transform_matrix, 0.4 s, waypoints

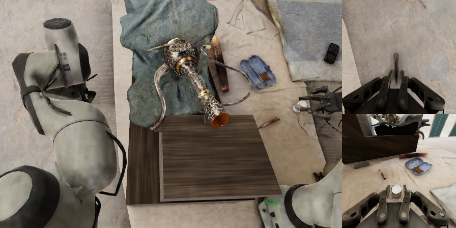R 376 -620 43, 16 85 -50, 98 -18 0, 46. L 381 247 18, -23 7 -97, 23 97 2, 30. Camera -1 -2 885, 37 -10 -92, -4 -100 9
right matrix: 0.091 0.983 0.158 0.376 0.492 -0.183 0.851 -0.620 0.866 0.001 -0.500 0.043; gripper: 0.046
left matrix: -0.944 0.233 -0.233 0.381 0.222 0.972 0.072 0.247 0.243 0.017 -0.970 0.018; gripper: 0.030

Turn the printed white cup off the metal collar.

right matrix: 0.091 0.983 0.157 0.376 0.492 -0.182 0.851 -0.620 0.866 0.000 -0.500 0.043; gripper: 0.045
left matrix: -0.944 0.228 -0.238 0.379 0.220 0.974 0.061 0.245 0.245 0.005 -0.969 0.019
